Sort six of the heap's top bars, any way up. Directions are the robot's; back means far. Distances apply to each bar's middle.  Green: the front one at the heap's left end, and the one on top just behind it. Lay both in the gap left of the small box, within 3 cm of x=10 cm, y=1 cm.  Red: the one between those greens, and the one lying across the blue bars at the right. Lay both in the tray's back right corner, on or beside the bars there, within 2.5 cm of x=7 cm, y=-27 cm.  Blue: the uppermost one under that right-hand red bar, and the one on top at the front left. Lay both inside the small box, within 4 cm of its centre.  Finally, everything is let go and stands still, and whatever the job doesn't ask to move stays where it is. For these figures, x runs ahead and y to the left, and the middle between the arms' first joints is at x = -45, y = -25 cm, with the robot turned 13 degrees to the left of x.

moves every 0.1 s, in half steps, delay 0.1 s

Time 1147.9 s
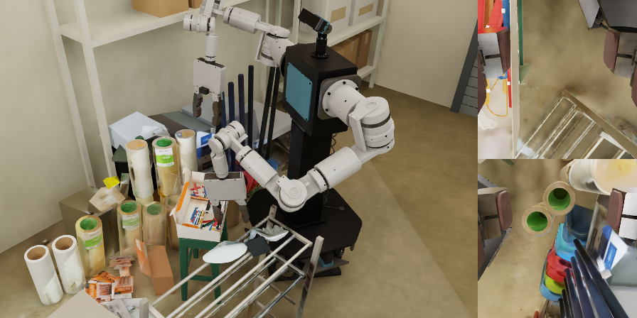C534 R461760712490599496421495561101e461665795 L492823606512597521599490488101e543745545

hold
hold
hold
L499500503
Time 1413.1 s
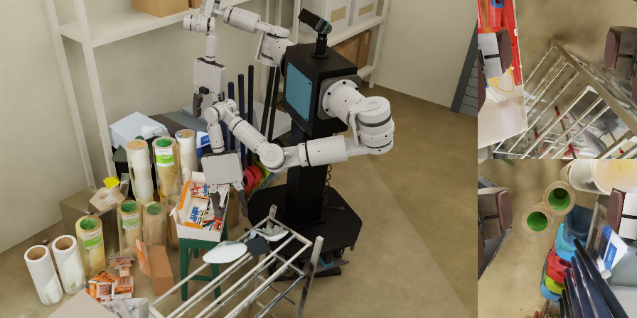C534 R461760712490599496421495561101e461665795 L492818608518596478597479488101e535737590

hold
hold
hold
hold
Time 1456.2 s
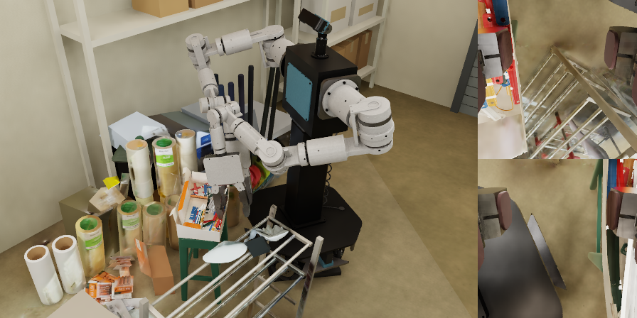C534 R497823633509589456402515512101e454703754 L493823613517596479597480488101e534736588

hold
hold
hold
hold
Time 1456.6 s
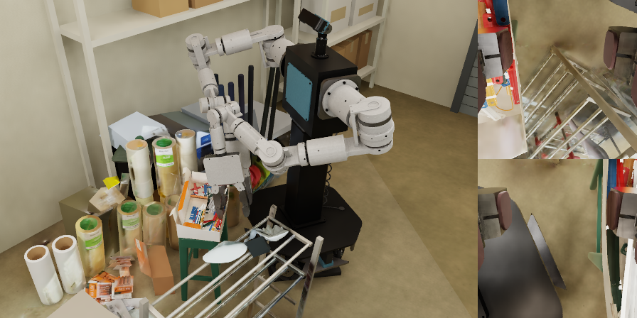C534 R497823633509589456402515512101e454703754 L493823613517596479597480488101e534736588

hold
hold
hold
hold
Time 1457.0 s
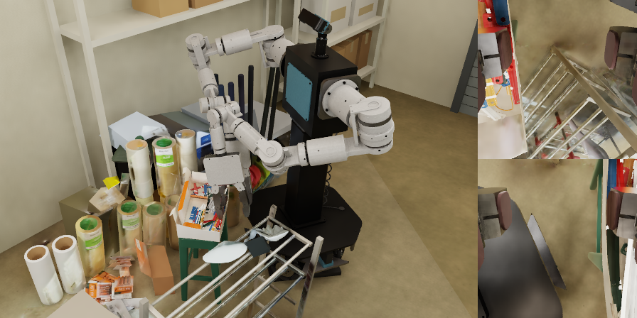C534 R497823633509589456402515512101e454703754 L493823613517596479597480488101e534736588

hold
hold
hold
hold
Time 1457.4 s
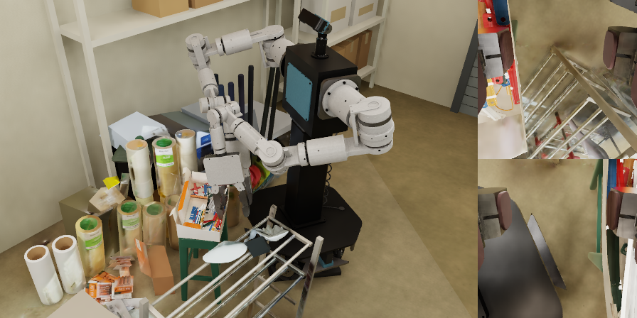C534 R497823633509589456402515512101e454703754 L493823613517596479597480488101e534736588

hold
hold
hold
hold
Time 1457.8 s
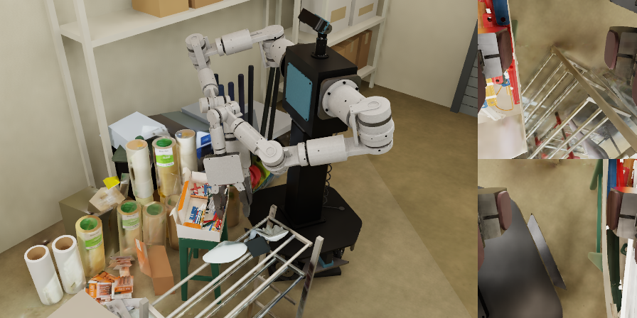C534 R497823633509589456402515512101e454703754 L493823613517596479597480488101e534736588

hold
hold
hold
hold
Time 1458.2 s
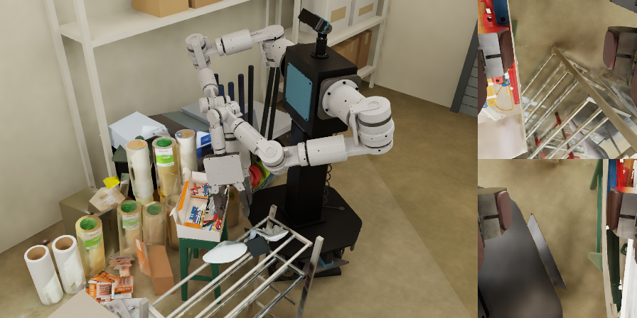C534 R497823633509589456402515512101e454703754 L493823613517596479597480488101e534736588

hold
hold
hold
hold
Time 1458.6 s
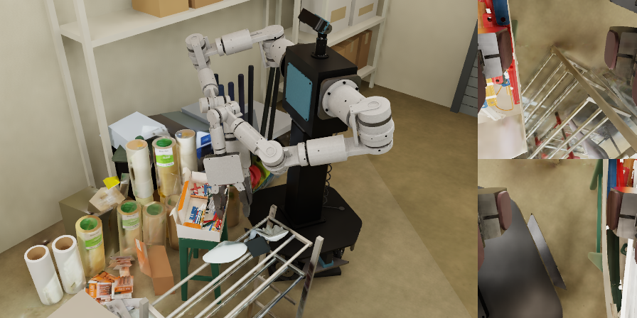C534 R497823633509589456402515512101e454703754 L493823613517596479597480488102e534736588

hold
hold
hold
hold
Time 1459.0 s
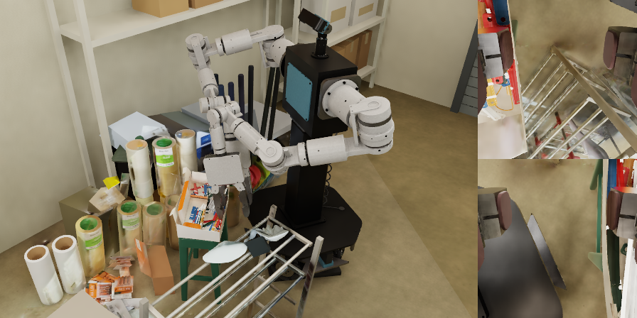C534 R497823633509589456402515512101e454703754 L493823613517596479597480488101e534736588

hold
hold
hold
hold
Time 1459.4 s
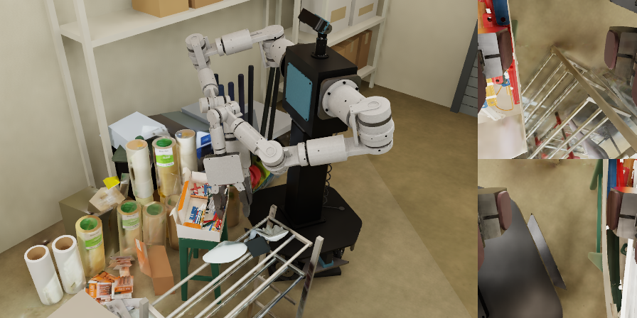C534 R497823633509589456402515512101e454703754 L493823613517596479597480488102e534736588

hold
hold
hold
hold
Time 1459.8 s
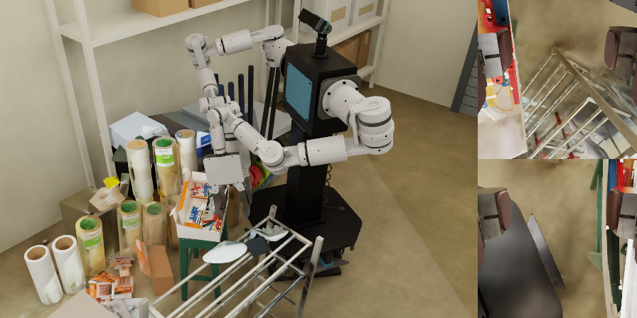C534 R497823633509589456402515512101e454703754 L493823613517596479597480488101e534736588

L500502500
hold
hold
hold
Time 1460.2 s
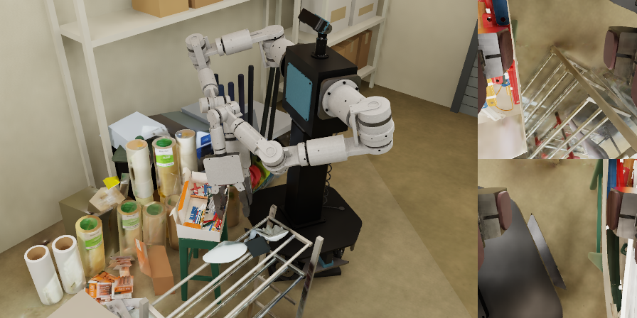C534 R497823633509589456402515512101e454703754 L493823613517596479597480488101e534736588

hold
hold
hold
hold
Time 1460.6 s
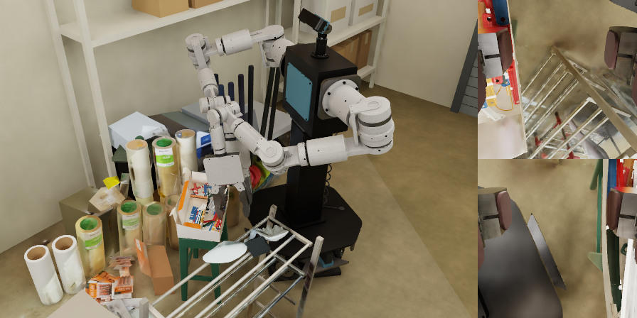C534 R497823633509589456402515512101e454703754 L493823613517596479597480488101e534736588

hold
hold
hold
hold
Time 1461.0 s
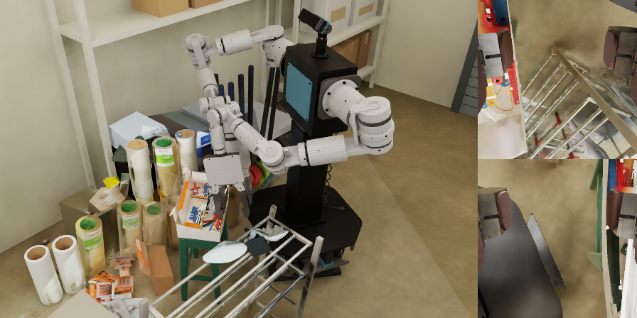C534 R497823633509589456402515512101e454703754 L493823613517596479597480488101e534736588

hold
hold
L501500502
L501500502
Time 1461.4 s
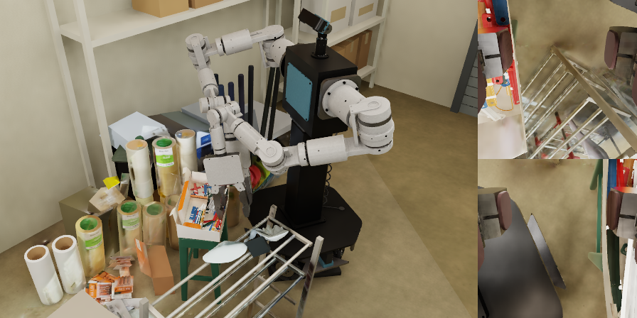C534 R497823633509589456402515512101e454703754 L493823613517596479597480488101e534736588

L501500502
hold
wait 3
L499500503
L500500504
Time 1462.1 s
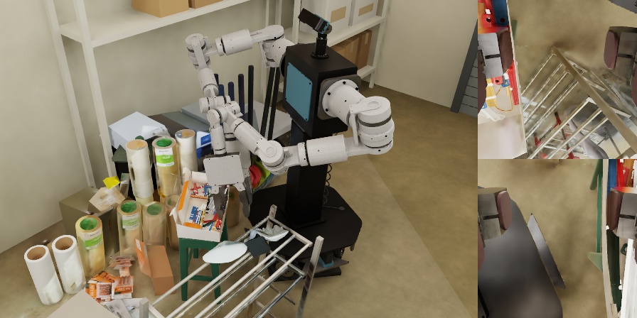C534 R497823633509589456402515512101e454703754 L494823613518596479597480489101e534736588

L500500504
hold
hold
hold
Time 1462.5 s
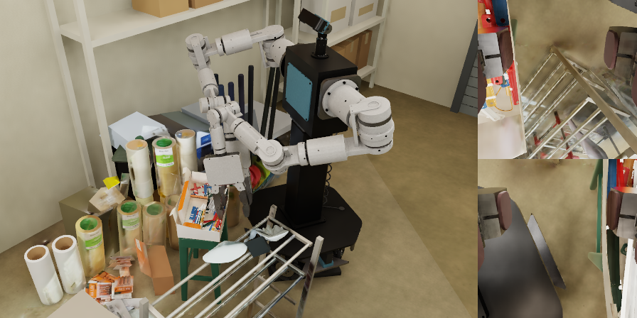C534 R497823633509589456402515512101e454703754 L494823613518596478597480489101e534736588

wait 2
L501498502
L501496502
L499496503
L499496503
L496496502
L496498502
L496498500
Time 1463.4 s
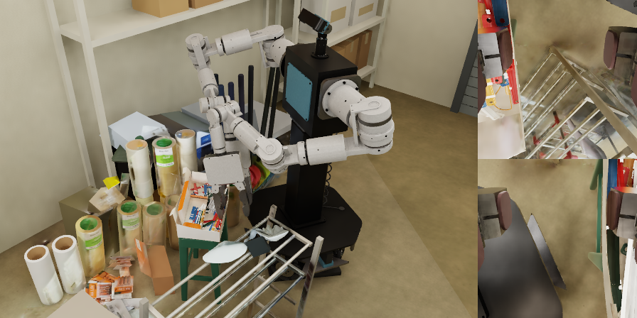C534 R497823633509589456402515512101e454703754 L493823613518596478597479490101e533735588

L496498502
L495498503
L494498501
L496498500
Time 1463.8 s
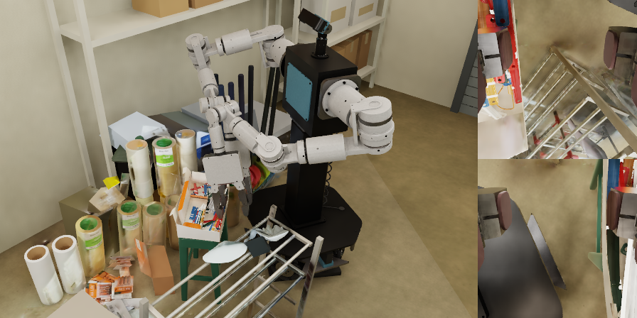C534 R497823633509589456402515512101e454703754 L493822613518596478597479490101e532733587

hold
hold
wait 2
L498500501
L495500503
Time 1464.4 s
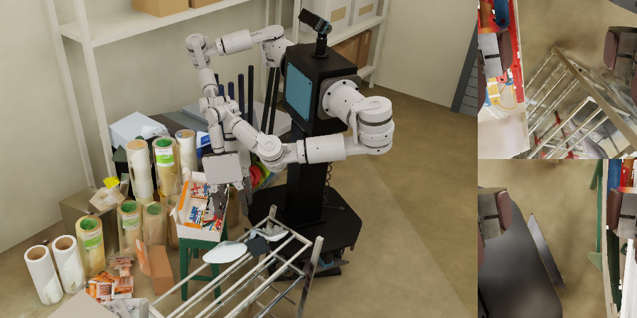C534 R497823633509589456402515512101e454703754 L492822613518596478597480489101e532732587

L494500501
L496498500
L496498502
L494500501
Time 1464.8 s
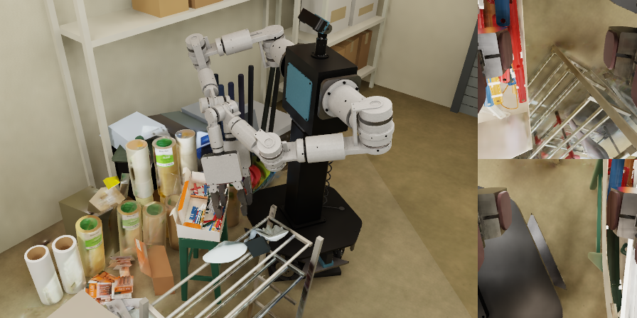C534 R497823633508589456402515512101e454703754 L491822614518596478597480489101e531731586

L494500501
L494498501
L496498500
L496498502
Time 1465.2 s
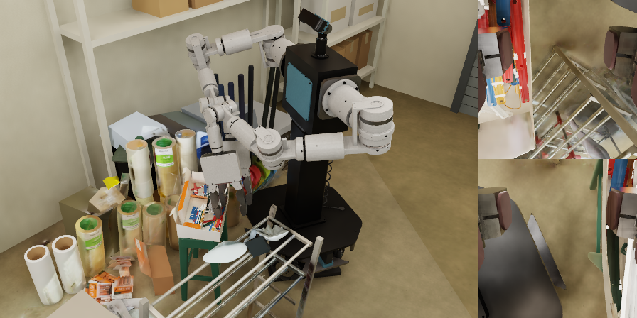C534 R497823633509589456402515512101e454703754 L490822614518596479597480489101e529728585

L496500502
L494498501
L494498501
L494498501
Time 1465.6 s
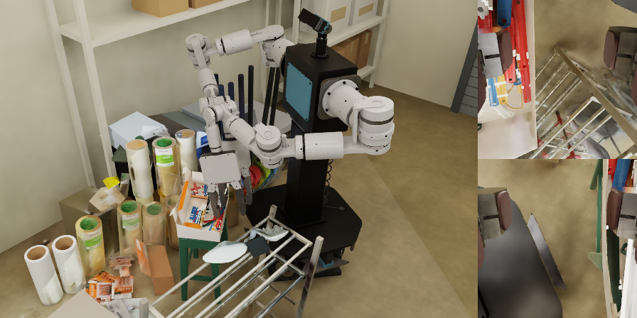C534 R497823633508589456402515512101e454703754 L490822614518596479597480489101e528726584

hold
hold
hold
hold
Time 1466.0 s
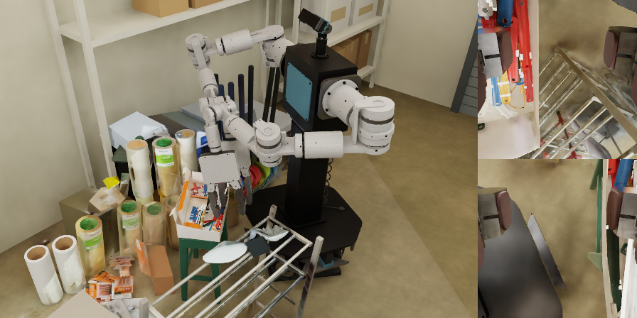C534 R497823633509589456402516512101e454703754 L489822614518596479597480489101e527724584

R497500499 L499500498
R496500497
hold
R496500497 L499500498e508514507
R496498497 L500500496e508516507
R495500498
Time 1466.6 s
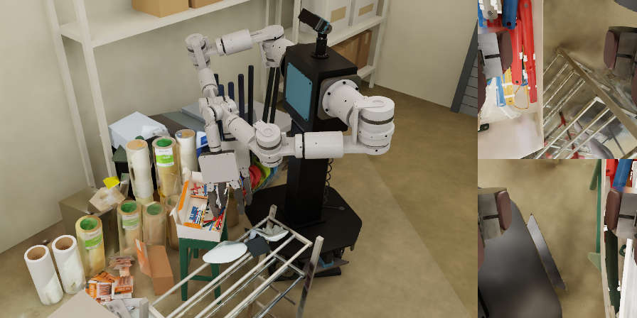C534 R496823633509589456402516512101e454703754 L488822615517596479597480488101e527724584

R495500498 L498500496
R495500498 L497500495
R496500497 L497500495
L498500496
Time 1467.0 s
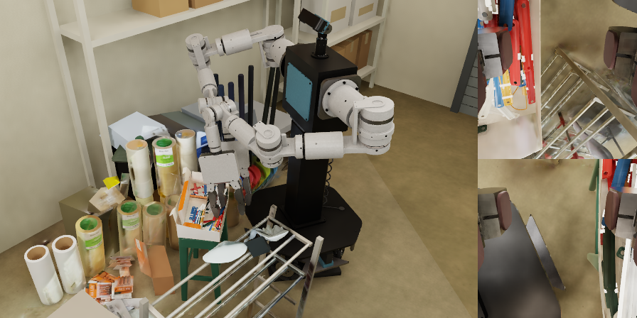C534 R496823632509589456402516512101e454703754 L489822615517596480597480488101e528725584

Le504510505
hold
hold
hold
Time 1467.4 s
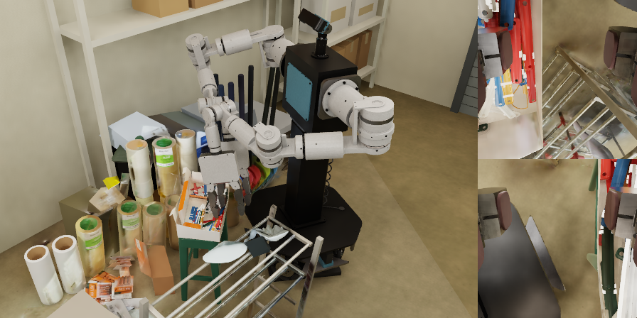C534 R496823632509589456402516513101e454703753 L488822614517596479597480488101e528726585

hold
R498496501 L500496496
R499494503 L499490494
R501488502 L500484496
R501484502 L500480496e509514514
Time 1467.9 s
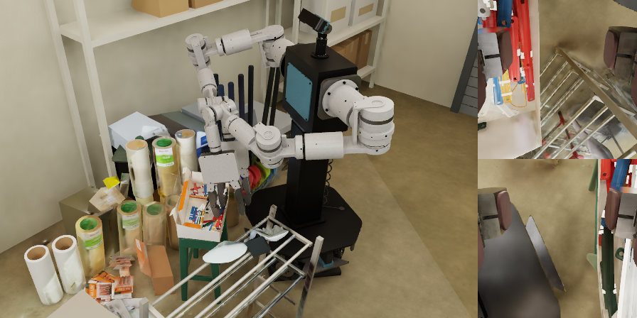C534 R496823632509589456402515512101e454703754 L489821614517596479597480488101e528726585

R499468503 L500462491e509510514
R497450504 L507448490
R489432505 L499434485
R481422507 L498426477
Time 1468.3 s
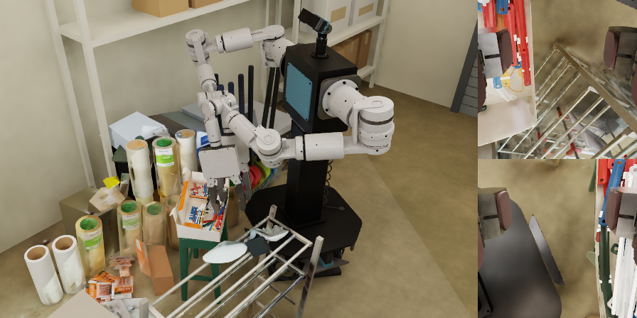C534 R496815633509589456402516512101e453698755 L489812612518596479597480488101e528726585

R477448508501500502500 L497446479505498502500
R480478509503500505500 L497468484509498505500
R485492511503500505500 L497476484511498506500
R486492513503500505500 L499476483511498506500
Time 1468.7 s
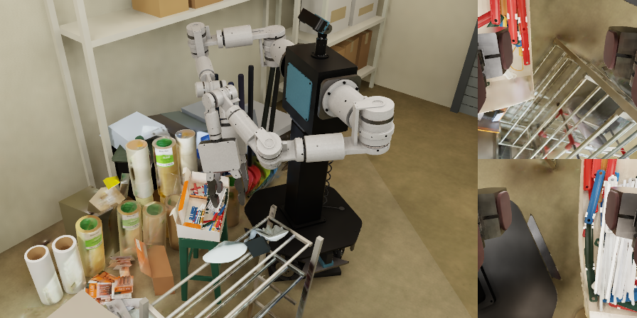C534 R492806635507590457402514513101e453692757 L488801608516597483598482488101e527724578

R486492513 L499478483511498504500
R487492510502500504500 L499480485509498505500
R487494510502500504500e499476498 L499482487509498505500
R490494507502498504500e501476497 L499484489508498503500
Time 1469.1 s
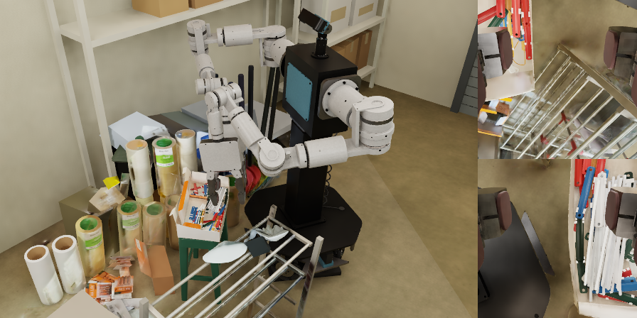C534 R489804638504591458401511513101e453689758 L488797604512599491598487488101e528726570

R488494508 L499486489507498501500e501494464
R492494506502500504500 L498488490506500504500e501494464
R494496507 L496486486504500505500
R494496505 L498488490505498502500
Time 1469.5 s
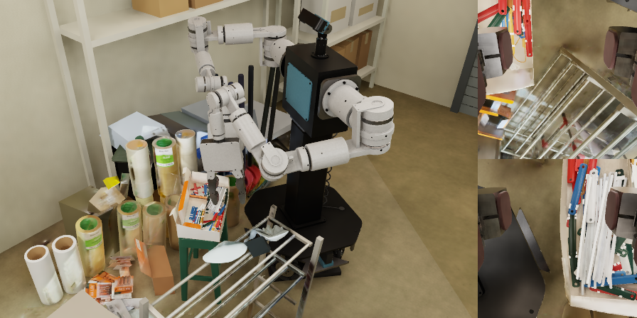C534 R487803639503591460401508512101e453685758 L488794602511599495599489488101e528726564

R495496504501500502500 L499490494
R495496504e502484495 L499492494504500503500
R495496504501500502500 L497492495
R495498504 L499492494503498501500e501494479
